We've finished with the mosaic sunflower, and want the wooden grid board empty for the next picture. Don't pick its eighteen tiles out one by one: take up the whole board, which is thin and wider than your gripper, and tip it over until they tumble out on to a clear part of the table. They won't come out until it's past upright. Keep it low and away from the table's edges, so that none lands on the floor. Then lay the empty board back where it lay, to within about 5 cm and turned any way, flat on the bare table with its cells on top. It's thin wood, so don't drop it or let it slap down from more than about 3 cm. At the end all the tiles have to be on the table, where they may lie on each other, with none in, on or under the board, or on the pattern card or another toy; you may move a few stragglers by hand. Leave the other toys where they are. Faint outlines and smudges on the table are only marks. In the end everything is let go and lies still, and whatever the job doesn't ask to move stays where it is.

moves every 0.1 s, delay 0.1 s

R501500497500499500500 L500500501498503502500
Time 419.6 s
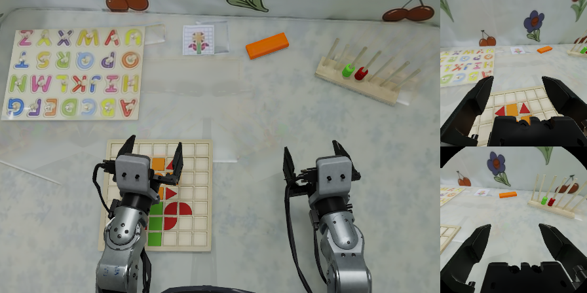C577 R535653285488535593599504512082e543640197 L468650288518530594598498482082e454644201

R501500493500498500500 L499501502497506504500
R502500488500495500500 L499502503494511507495
R503499485501494500500 L499503503492514509495
R505498483501494500500 L498505503490515510491
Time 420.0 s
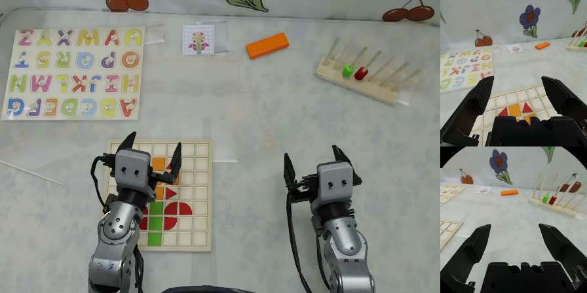C577 R536654281484536592599504516082e544639193 L468651290526537589595505471078e449643205

R504497483501494501500 L497506502490515510493
R505496483501494501500 L497508502489515510489
R505497483501494501500 L496509502489515510492
R505497483501493500500 L496509502489515510488
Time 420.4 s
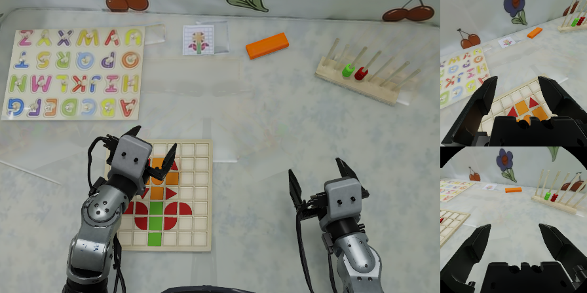C577 R537653275477536590597504523082e546636188 L468652290536548580588512454067e441640212

R505497483501493500500 L497509501489515510491
R506497483501494500500 L497509502489515510488
R506498483502494501500 L496509502490515510491
R506498483501494500500 L496510502490515510488
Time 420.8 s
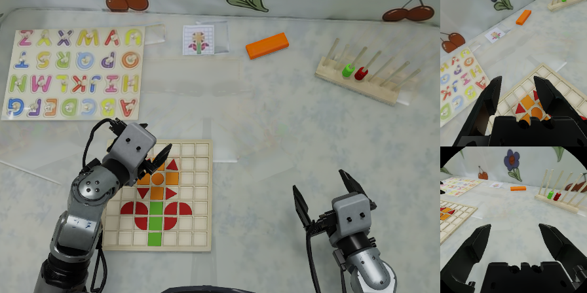C577 R538653268469535588595505532082e548632181 L468655291544564563573516433050e434633221

R507499482501494500500 L495509503490516511492
R507499482500494500500 L495508504491515511489
R508500482501494500500 L493509503491515512493
R508500482500494500500 L493509503491515512491
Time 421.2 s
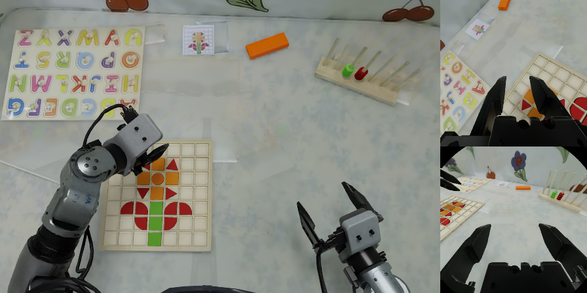C577 R539653262462534586592505539082e549629177 L468658291547574548557516419037e430627228

R508500481500495500500 L492509504491515512494
R508500481500495500500 L492509504491514512494
R508501481500495500500 L491509504492514512500
R509501481500494499500 L490508504492514512500
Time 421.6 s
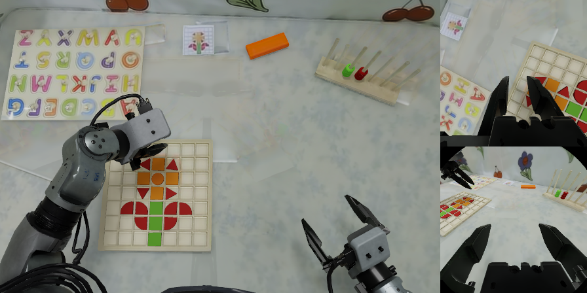C577 R540653255455534582588505547082e550625173 L468662291544586527534512407028e431621237

R509501481500494499500 L489508504492514513500
R508500487500497499500 L491504504495508509500
R507500488500498500500 L493504504496508508500
R507501488499498500500 L493502505496508507500
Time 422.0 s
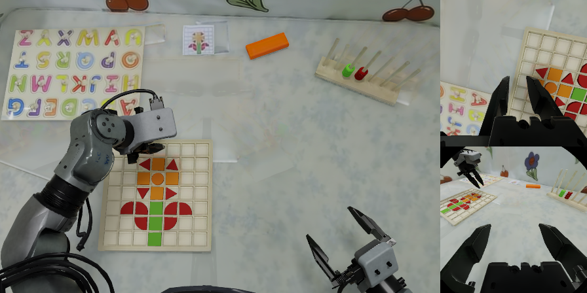C577 R541652251450533580585505552082e550622171 L467665290537592514520507402028e433618242

R508501487499497500500 L494501507497508507500
R507501491 L493500506499504505500
R507501492 L494498506499504504500
R507501491499499499500 L495497507499504504500
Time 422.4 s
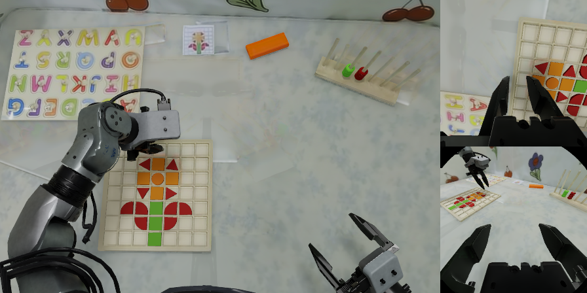C577 R541652247446533578583505556082e551621170 L466668290532595504508502400028e436617245

R508501490 L495498508499505505500
R508501490499499499500 L495499507498505505500
R507501491 L495497507499504505500
R507501494 L495496507501502503500
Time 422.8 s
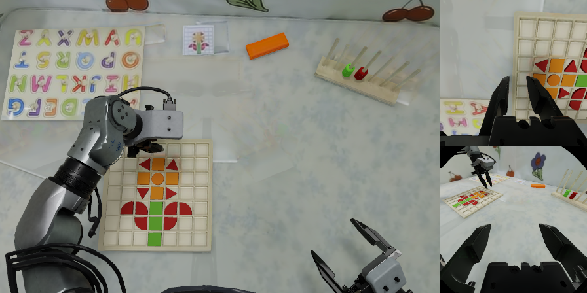C577 R542652244444533576581505558082e551620170 L466669290527596498500498400028e438617247

R506501497 L495494507
R506501498 L497493507
R506501498 L496493507502498500500
R506501498 L497493507502498500500
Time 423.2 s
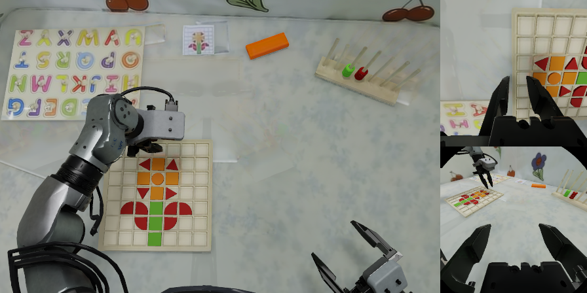C577 R542652244444533576581504558082e550620169 L466669290526597497498498400028e439617248

R504501498 L497494507
R502501498 L498496505
L499498502
hold
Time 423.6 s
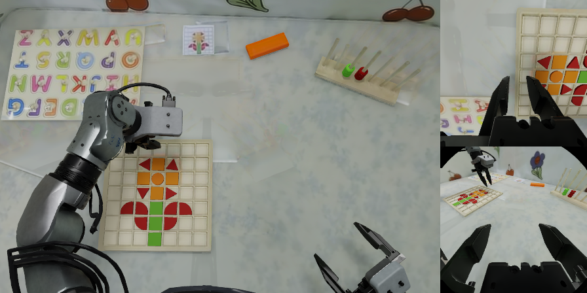C577 R543653243445534576582505557082e550619169 L465668291526597499500499400028e439616248

hold
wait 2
L499502500
L498505499500499500500
L498507499
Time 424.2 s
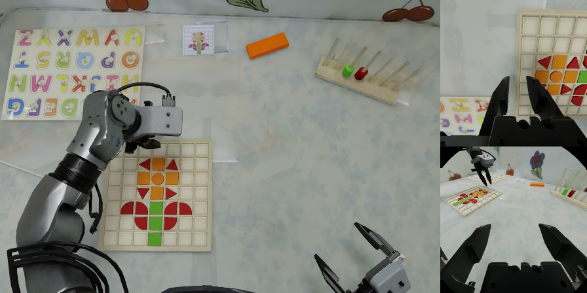C577 R543653243445534576582505557082e550619169 L465668291526597499500499400028e439616248

L498509498500499501500
L499510499
L500511498
L500511498
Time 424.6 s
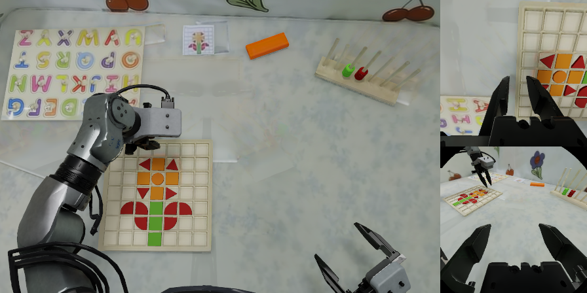C577 R543653243445534576582505557082e550619169 L464670292525597501501500400028e439617248

L500511498
L501510498
L500511497
L500511497
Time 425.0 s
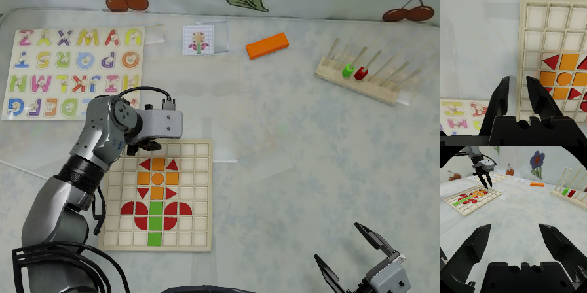C577 R543653243445534576582505557082e550619169 L464673292525597501501500400028e440618248

L500511497
L500500500500500500500
hold
hold
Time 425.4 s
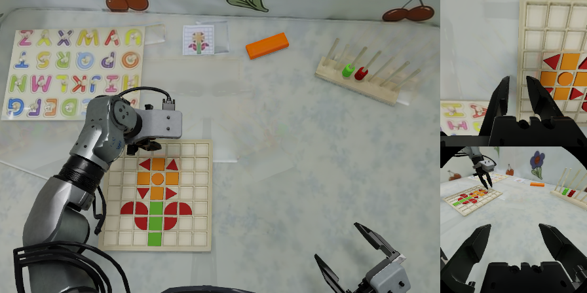C577 R543653243445534576582505557082e550619169 L464673292526597501501501400028e440618248

L500502498
L500502498499500500473
L500503498499500500473
L500503499499500500486
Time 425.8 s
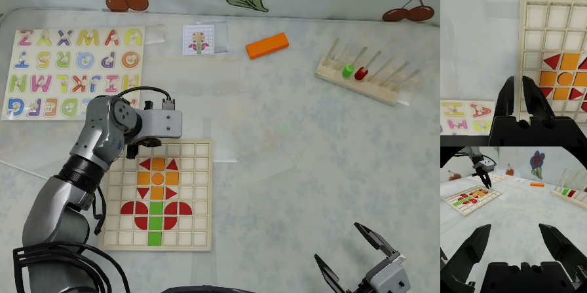C577 R543653243445534576582505557082e550619169 L464673292526597500501500400010e440618248

L500502500500500500492
L500502500500500500491
L501502500500500500491
L500502500
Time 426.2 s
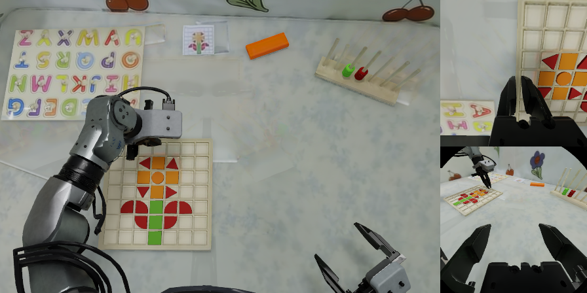C577 R543653243445534576582505557082e550619169 L464673292526597500501500400010e440618248

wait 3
L501499500
L501497500
L500493500
L501488500
L501484500
L503482500
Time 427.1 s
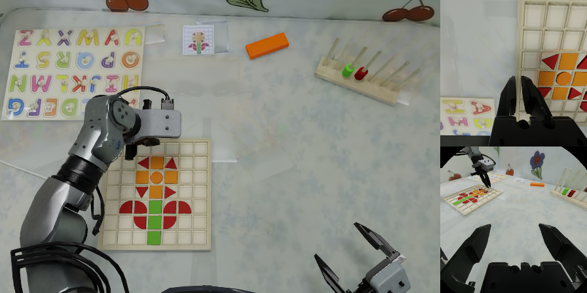C577 R543653243445534576582505557082e550619169 L463671292524597501501500400010e439618248

L503486501
L503491501
L503494501
L503495502
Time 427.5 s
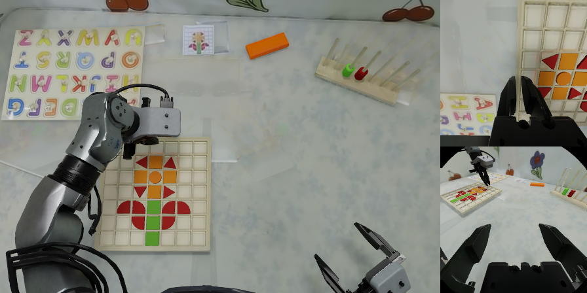C577 R543653243445534576582505557082e550619169 L464669291524597501501500400010e438616248

L502496501
L501498501
hold
hold
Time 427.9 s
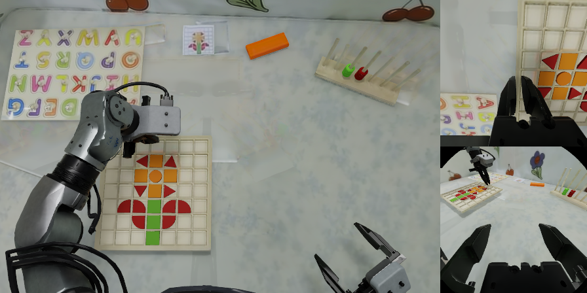C577 R543653243445534576582505557082e550619169 L464667292525597501501500400010e438616248

hold
hold
L510494503503500500491
L519489506505501500491
L530483509509503500491
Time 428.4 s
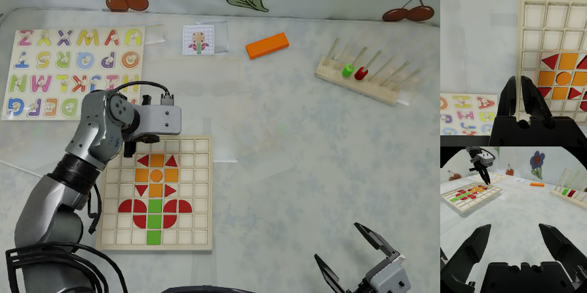C577 R543653243445534576582505557082e550619169 L467666292526597502501502400010e439616249

L533481511511504500491
L533481511512505501491
L540476512514505501491
L547472513516506501491
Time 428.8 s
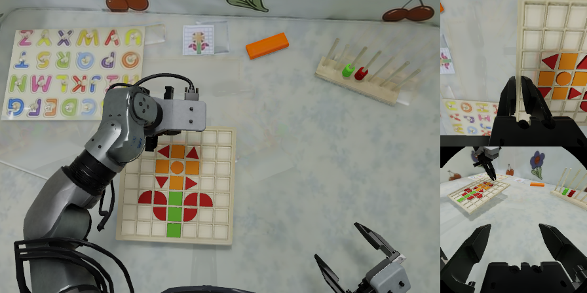C577 R543653243445534576582505557082e550619169 L480658296528595513495515401010e443615252

L551469512518507500491
L550469512519507500491
L548467511521506499491
L549465511522506498491
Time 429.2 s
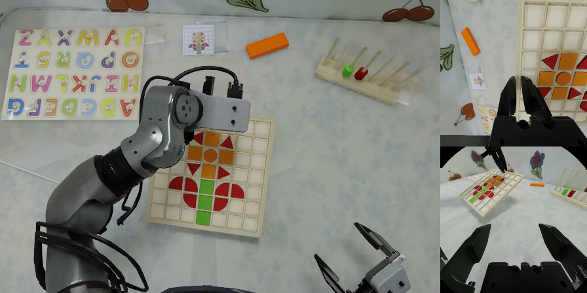C577 R543653243445534576582505557082e550619169 L497649298532591528488533406010e450614256

L547465509523506497491
L546465508523507497491
L543466507524507496491e521492506
L541466506524506496491
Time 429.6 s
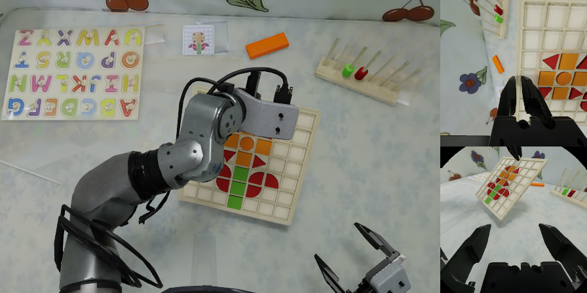C577 R543653243445534576582505557082e550619169 L516636300541578548481558421010e460612259

L538469502524506495491
L537471499523507494491
L532470499524506493491
L530469498525506492491
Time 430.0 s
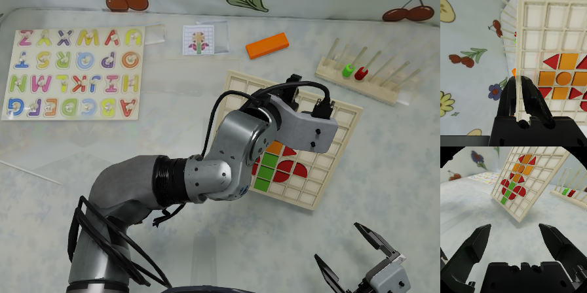C577 R543653243445534576582505557082e550619169 L529627300550562561480576438010e466611259

L526471496525506491491
L523474494525506491491
L519478491525506490491
L518478489525506490491
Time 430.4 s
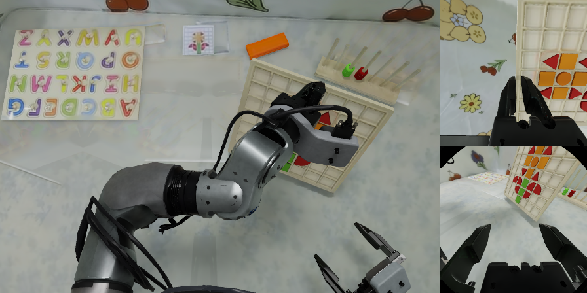C577 R543653243445534576582505557082e550619169 L536620298559540570485591461010e468614258

L515480486525507489491
L512481486525506488491
L508485483525506488491
L503487483525505488491
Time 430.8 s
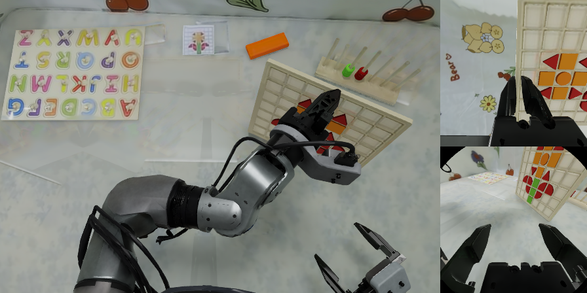C577 R543653243445534576582505557082e550619169 L540618294567515572495599484010e466621255

L500489480526505487491
L498491478526505486491
L496493476526504486491
L495494476525503487491
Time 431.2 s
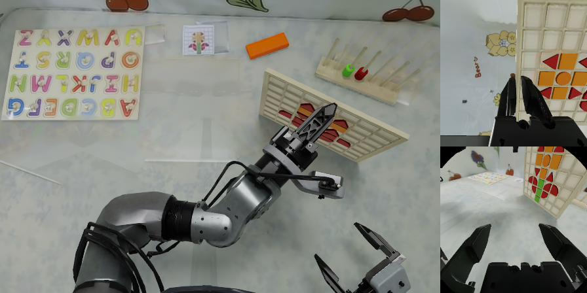C577 R543653243445534576582505557082e550619169 L538619289570488570508599509010e462628250

L494495476525502487491
L493495477525502487491
L496494482518502490491
L498495482516502491491
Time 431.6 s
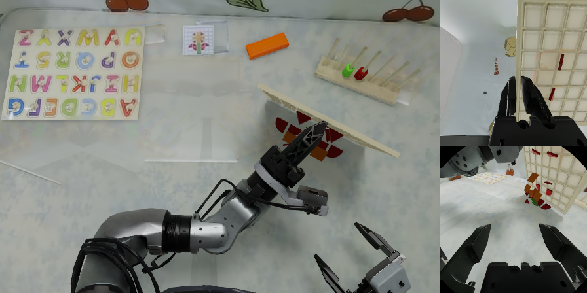C577 R543653243445534576582505557082e550619169 L535619285567465565519593530010e460633245

L498495482515502491491
L497497483515502492491
L499496485511502494491
L500496485510502494491
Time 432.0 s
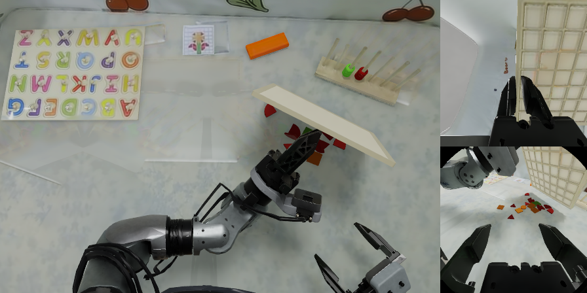C577 R543653243445534576582505557082e550619169 L533619282564450558527586544010e461635242

L499497484511502493491
L498498484513502492491
L498498484513502492491
L500497487509502494491
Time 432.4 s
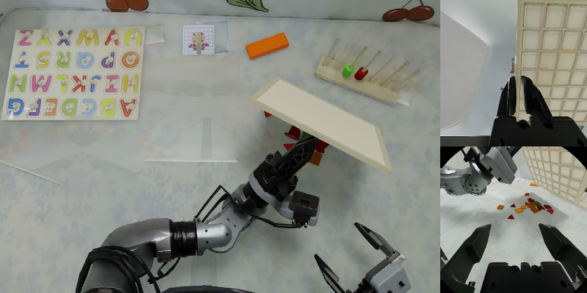C577 R543653243445534576582505557082e550619169 L532620279560440552533578553010e462636241

L501496490505502496491
L501496491503502498491
L502496491503502498491
L502496491503502498491
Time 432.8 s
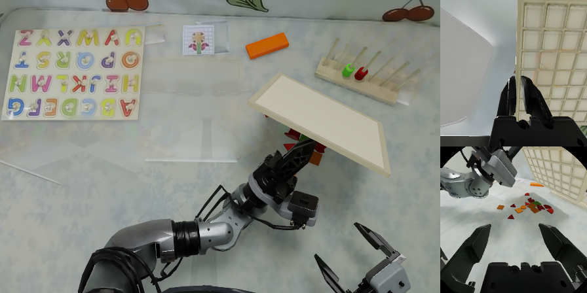C577 R543653243445534576582505557082e550619169 L532620279560438551533577555010e463637240

L502496491502502497491
L502497493
L501498495
L501498497
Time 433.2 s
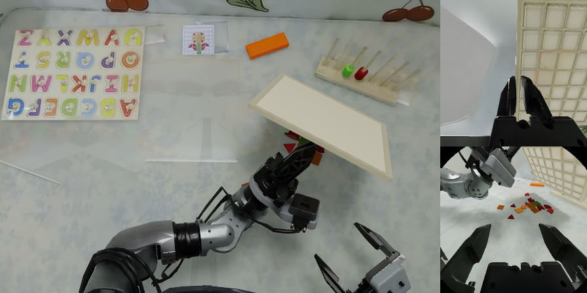C577 R543653243445534576582505557082e550619169 L532619277559436549536575556010e463637240

L500499498
hold
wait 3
L499501498503499499491
L498501496506499498491
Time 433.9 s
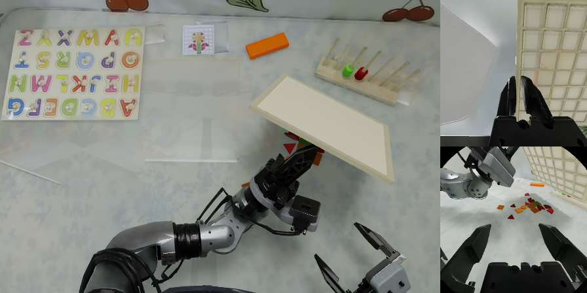C577 R543653243445534576582505557082e550619169 L532619276559435548537574556010e463637239

L497501493511499495491
L495501493513499494491
L496501495510500495491
L495503497510499496491
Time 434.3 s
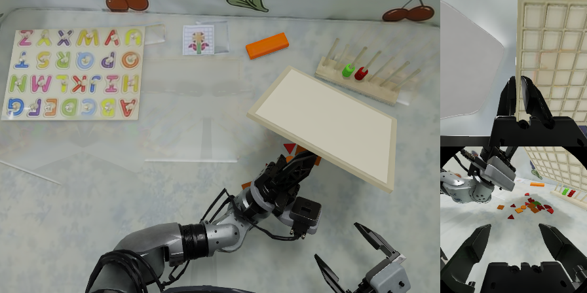C577 R543653243445534576582505557082e550619169 L531618274554426540541564565010e466638238

L496503495512500494491
L497503497509499495491
L496505499509499495491
L494504498512499493491
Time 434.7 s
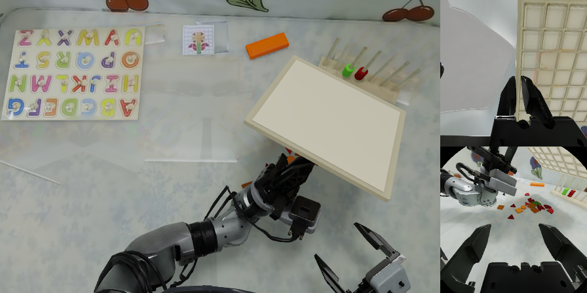C577 R543653243445534576582505557082e550619169 L530618271548417529546552572010e470638238

L496504500509499495491
L497504503503499498491
L498503504
L500500503
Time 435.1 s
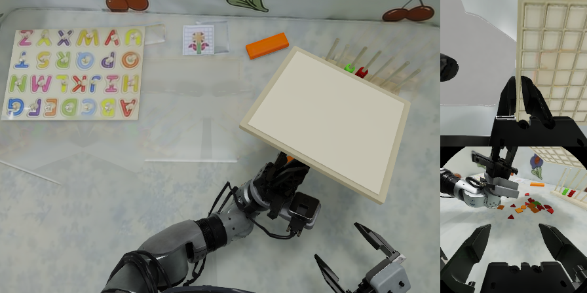C577 R543653243445534576582505557082e550619169 L529619270543412521548542577010e475637238

L500500503
L500500503
hold
hold
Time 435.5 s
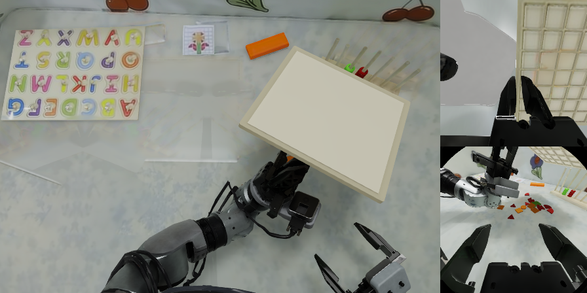C577 R543653243445534576582505557082e550619169 L529619271543412522548542577010e475637238

hold
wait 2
L495498503499506498491
L489495507497513495491
L496498502499504498491
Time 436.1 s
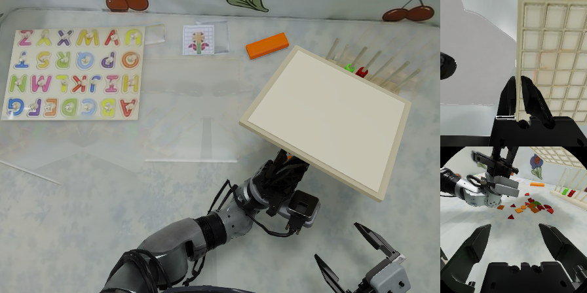C577 R543653243445534576582505557082e550619169 L528619272543412520553543573010e475637238

L506502495501493502491
L513501492503484506491
Re501501501 L509500493504489506491e505504491
L510495493504488505491
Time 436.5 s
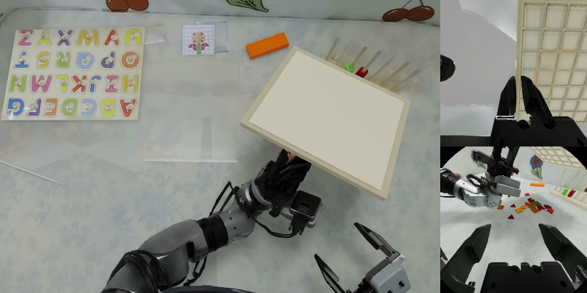C577 R543653243445534576582505557082e550619169 L530619271544413524543544579010e475637238

L501498497502499500491
L492502502500508496491
L490505503499509497491
L489501506497509496491
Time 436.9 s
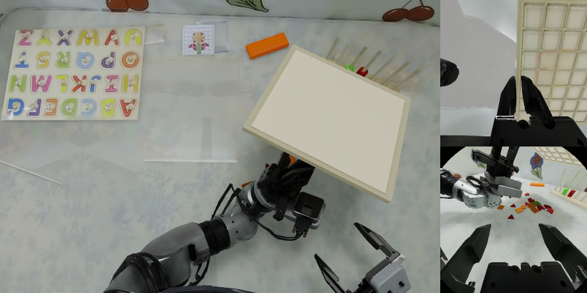C577 R543653243445534576582505557082e550619169 L530619270544413522546542578010e475637237

L489497506497510495491
L489495506497511495491
L493496504498507496491
L498499500500501499491
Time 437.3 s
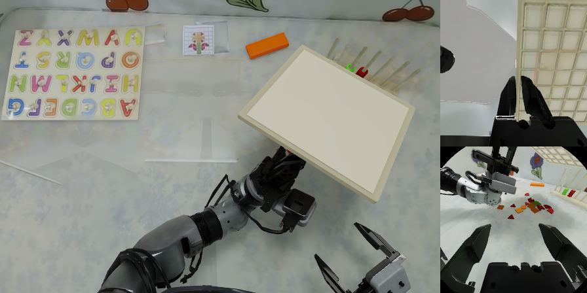C577 R543653243445534576582505557082e550619169 L527618272543412520556543571010e473637239

L502501498501496501491
L505503496502493502491e506506489
L506504495502492503491e507506488
L506503495503493503491
